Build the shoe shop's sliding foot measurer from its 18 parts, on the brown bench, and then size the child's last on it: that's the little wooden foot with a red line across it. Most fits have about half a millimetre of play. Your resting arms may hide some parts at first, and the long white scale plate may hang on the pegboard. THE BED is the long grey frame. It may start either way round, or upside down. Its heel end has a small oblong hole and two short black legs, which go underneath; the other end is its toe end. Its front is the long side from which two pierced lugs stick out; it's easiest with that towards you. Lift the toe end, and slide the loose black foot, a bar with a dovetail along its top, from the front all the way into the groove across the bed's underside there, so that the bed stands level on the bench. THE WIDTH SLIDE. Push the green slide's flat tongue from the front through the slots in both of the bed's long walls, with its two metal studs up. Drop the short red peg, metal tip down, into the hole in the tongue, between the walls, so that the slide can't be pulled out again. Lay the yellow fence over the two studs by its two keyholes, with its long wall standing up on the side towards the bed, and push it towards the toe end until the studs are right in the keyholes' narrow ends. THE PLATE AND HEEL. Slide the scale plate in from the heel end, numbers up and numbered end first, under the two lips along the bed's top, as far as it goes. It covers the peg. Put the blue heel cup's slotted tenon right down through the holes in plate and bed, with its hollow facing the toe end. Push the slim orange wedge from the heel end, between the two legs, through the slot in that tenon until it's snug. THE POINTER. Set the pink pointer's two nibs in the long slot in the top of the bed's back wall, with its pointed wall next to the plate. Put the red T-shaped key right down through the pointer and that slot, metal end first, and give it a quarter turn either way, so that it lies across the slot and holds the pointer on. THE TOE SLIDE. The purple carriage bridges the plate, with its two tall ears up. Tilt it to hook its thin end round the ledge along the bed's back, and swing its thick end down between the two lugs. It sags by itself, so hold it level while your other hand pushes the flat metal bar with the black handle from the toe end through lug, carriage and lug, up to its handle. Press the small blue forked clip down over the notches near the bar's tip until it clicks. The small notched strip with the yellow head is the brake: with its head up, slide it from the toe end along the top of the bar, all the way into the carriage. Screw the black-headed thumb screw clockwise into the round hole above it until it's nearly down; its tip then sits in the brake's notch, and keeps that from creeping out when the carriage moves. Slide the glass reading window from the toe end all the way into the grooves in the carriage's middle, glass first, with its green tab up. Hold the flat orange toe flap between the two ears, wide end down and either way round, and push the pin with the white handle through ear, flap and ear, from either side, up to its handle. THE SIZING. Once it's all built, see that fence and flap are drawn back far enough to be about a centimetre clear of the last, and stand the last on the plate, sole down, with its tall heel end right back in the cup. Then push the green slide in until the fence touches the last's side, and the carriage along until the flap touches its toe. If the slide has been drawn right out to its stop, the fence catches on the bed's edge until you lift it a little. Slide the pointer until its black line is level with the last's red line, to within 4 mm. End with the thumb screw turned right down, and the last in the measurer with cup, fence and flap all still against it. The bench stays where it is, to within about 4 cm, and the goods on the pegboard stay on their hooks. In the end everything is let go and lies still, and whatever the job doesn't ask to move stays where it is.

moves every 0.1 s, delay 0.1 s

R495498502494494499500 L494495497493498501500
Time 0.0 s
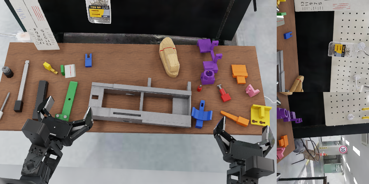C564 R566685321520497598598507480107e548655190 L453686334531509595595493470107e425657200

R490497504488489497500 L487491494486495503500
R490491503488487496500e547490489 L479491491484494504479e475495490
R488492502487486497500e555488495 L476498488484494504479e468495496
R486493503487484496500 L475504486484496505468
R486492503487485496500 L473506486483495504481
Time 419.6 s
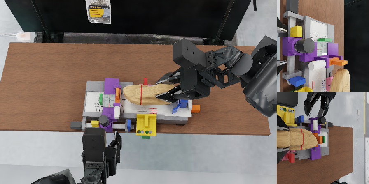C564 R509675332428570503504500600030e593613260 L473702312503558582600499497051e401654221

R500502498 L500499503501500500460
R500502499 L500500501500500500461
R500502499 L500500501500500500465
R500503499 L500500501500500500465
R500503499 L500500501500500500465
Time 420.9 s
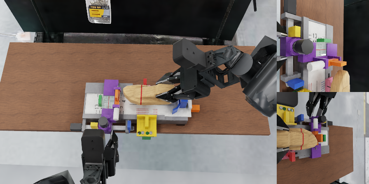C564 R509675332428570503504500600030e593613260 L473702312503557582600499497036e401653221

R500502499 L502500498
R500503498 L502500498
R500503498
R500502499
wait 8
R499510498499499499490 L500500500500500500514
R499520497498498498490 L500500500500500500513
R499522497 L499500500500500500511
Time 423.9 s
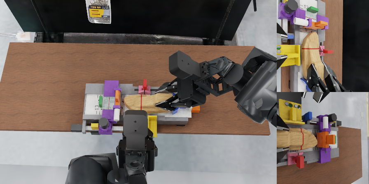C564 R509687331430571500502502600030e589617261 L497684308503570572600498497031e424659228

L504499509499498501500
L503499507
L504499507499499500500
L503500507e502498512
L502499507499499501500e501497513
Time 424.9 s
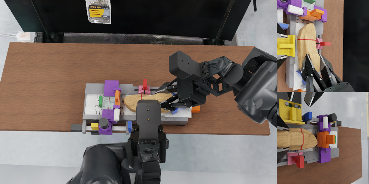C564 R509687331430571500502502600030e589617261 L502683312502572569600499498031e430658234

L497500503
L497500502
L498500502
L498500501
L498500501
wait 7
R501502501
R502505502501500499490
R503505502
R502505500
R503505498
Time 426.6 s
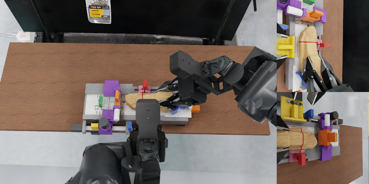C564 R510687332430571501502500600030e588617261 L501684312502572570600499498031e429658234

R504504498
R505504498
R506504498
R505504498
R504504498
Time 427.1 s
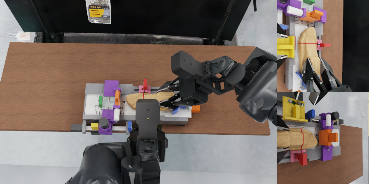C564 R511688332430571501502500600030e588617261 L501683312502572570600499498031e429658234

R503504498
R503504498
R503503498
R503503498
R502503498
R501503498
R501503498
R501502498
R501502498
R501503498
R501503498
R501502498
R501502498
R501503498
R502503498
R503502497
R503502497
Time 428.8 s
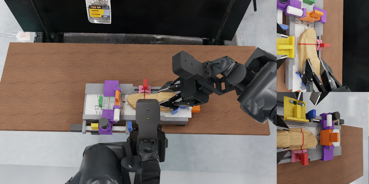C564 R512688332430571501502500600030e589617261 L501683312502572570600499498031e429658234

R503503497
R502503497
R502503497
R502502497
R502502498
R502503498
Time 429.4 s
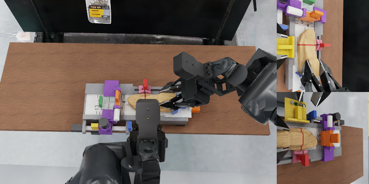C564 R512688332430571501502500600030e589617261 L501683312502572570600499498031e429658234

R501503498
R502502498
R502502498
R502503498
R501503499
R501502499
R501502499
R502503499
R502502499 L501507505
R502502499 L501513508
R503503499 L500513506499500501500
R503502499 L501511505
R503502499 L502509505
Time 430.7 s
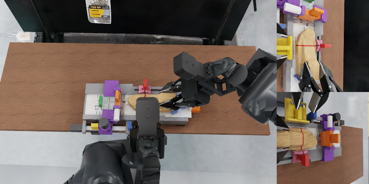C564 R512688332430571501502500600030e589617261 L501687315501572569600500499031e429657235

R504503499 L502509504e496497510
R504503499 L502508503e495497511
R504502499 L500505502
R504502499 L501504501
R504503499 L501506502
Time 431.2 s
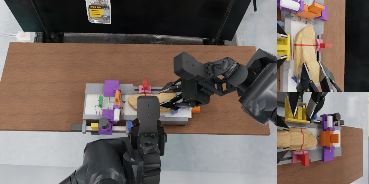C564 R512688332430571501502500600030e589617261 L501690317501572569600500499031e428656238

R503503499 L501508503
R503503499 L501505501e497497508
R504503499 L501502499499500500469e496498507
R504503499 L500501500499500501469
R503503499 L501502499499500500481
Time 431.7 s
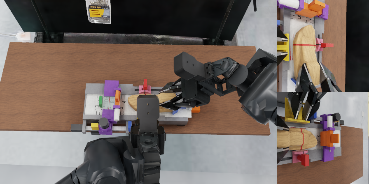C564 R512688332430571501502500600030e589617260 L501692318501572569600499499014e427656240

R503503499 L501501499500501500492
R504503499 L501501499500501500492
R504503499 L501502499500500500492
R503503499
R503503499 L501502499
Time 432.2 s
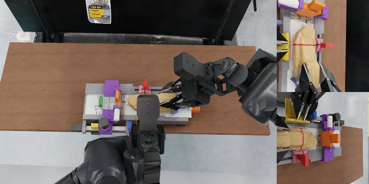C564 R512688332430571501502500600030e589617260 L502692318501572569600499499009e427656241

R504503499 L501501498
R504503499 L501501498
R503503499 L501501499
R503503499 L501501499
R504503499 L501501498
R504503499 L500501498
R503503499 L500501499
R503503499 L501502499
R504503499 L501502498
R504503499 L501501498
R503503499 L500501499
R503503499 L500501499
R504503499 L501501498
R504503499 L501501498
R503503499 L500501499
R503503499 L500501499
R504503499 L501501498
R504503499 L500501501
R503503499 L500501505
R503503499 L500501506
R504503499 L499502506
R504503499 L499502505e496496510
R503503499 L499502504e495496510
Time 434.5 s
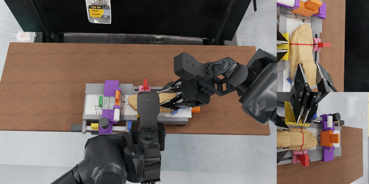C564 R512688332430571501502500600030e589617260 L502692320501572569600499499009e428655242

R503503499 L498501504
R503503499 L499501502
R504503499
R503503499
R503502499
R503502499
R503502499
R503502499
R503502499
R503502499
R503502499
R503502499
R503502499
R503502499
R503502499 L500501500
R503502499 L500501501
R503502499
R503502499
R503502499
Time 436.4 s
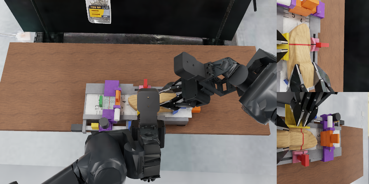C564 R512688332430571501502500600030e589617260 L502692322501572569600499499009e427654245

R503502499
R503502499
R503502499
R503502499
R503502499
R503502499
R503502499
R503502499
R503502499
R503502499
R503502499 L499501501500500500514
R503502499 L499501501500500500514
R503502499 L499500501500500500511
R502502499 L501498500
R502502499 L502498500
R502502499 L502498500
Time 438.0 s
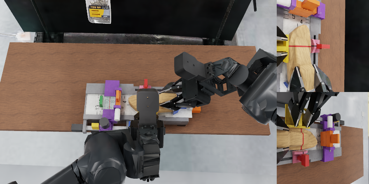C564 R513688332430571501502501600030e589617260 L501693322501573569600500499021e427654245

R502502499 L502498500
R502502499 L501498500
R501502499 L501498500
R501502499500500500515 L502484496
R501502499500500500515 L502471491
R500501500500500500513 L502468485500505500500
R495497500 L501473480498508502500
R499486501 L497480484497512504500
R503475501 L497484490497516505500
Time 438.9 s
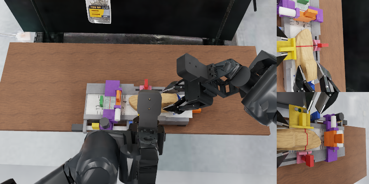C564 R515689331431572501503502600043e591617260 L501683314504575566599503490021e424654246

R508466503502499500500 L492488497497517506500
R512464504 L493490499497517506500
R521475505502499498518 L492492501498514505500
R529487505502499495518 L493493502498513505500e484483523
R527494503502499495512 L494495502498511504500e484482522
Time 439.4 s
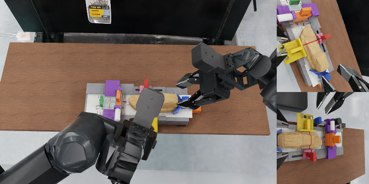C564 R524679331434575500502502600054e597611257 L497680311514581557591512461021e418649254

R526499503502499495512 L494496503499512505505
R528505502502499494510 L494498500498513505505
R524505503501499495506 L494497502498511504500
R510501502 L493497502497513505500e488478521
R498497503 L491498502496516506500e486472526
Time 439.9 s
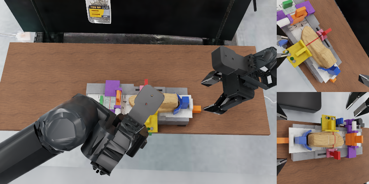C564 R540682331442582500502501600069e600608254 L494679311519585549579516441026e413641263

R494496502 L488497505497517507500
R494495502 L488497505497517507500
R494495502 L489498504497517507500
R494496502 L489499505497517507500e492467522
R494496502 L490499504496517506505e492464522
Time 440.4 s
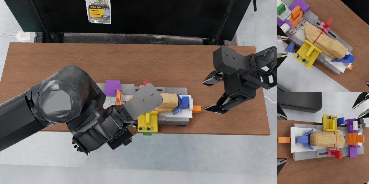C564 R540682331443582501502501600069e601608254 L489680311522591535554519418026e409629274

R494496502 L487497507498517508505
R494496502 L488498504497517507505
R494496502 L491499502496518506500
R495497501 L490499502496518507500e493454518
R497498501 L490499502497518507500e494446518
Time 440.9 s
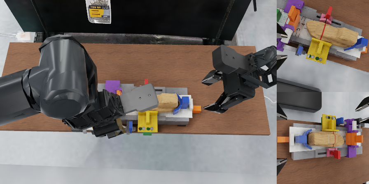C564 R539681331442582501502500600069e600608255 L483681313520596521525516404032e407614282

R498498500 L486499506498518508500
R498498500 L486500504497519508500
R498498500 L488501503497519508500
R498499500 L489501501497517508500
R498499500 L493500500498511505500
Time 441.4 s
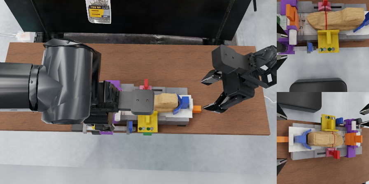C564 R539681331442581501501500600069e600608255 L477681315512599509491510401032e407593288

L495501500498510504500
L495502500496513505500
L495501500497511504500
L494502501498511505500
L495504500496514506500
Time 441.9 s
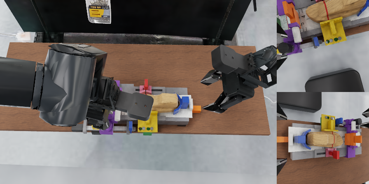C564 R539681331442581501501500600069e600608255 L474682316505600503471504404032e409584289

L496504500497511504500
L497502500499525502500
L499501498500541500500
L496500497500546501500
L495501497499546502500
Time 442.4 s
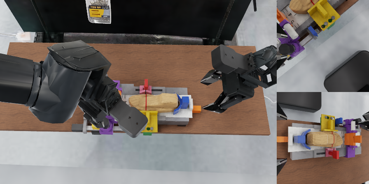C564 R539681331442581501501500600069e600608255 L474683317502600500428501430032e411578290

L496500499500546501500
L496500499500545501500e502500501
L497500499500545501500e506503502
L500502498499546500500
L501501498499546500500
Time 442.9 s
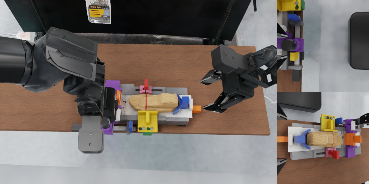C564 R539681331442581501501500600069e600608255 L473683317500600501401500510032e413575290

L500501499499545501500
L501499499499526501500e509505503
L502498498500506500500e499506501
L502502496
L501502496
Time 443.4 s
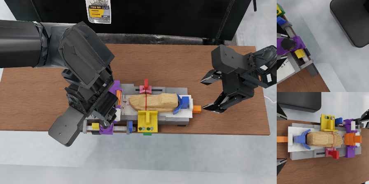C564 R539681331442581501501500600070e600608255 L473683317500600501417500555032e419575291

L501501496
L501501496
L501501496
L500501497
L500501497
L500501497
L500501497
L500501498
L500501498
L500501498
L500501498
L500501498
L500501498
L500501498
hold
L500505498
L501509498
L501509499
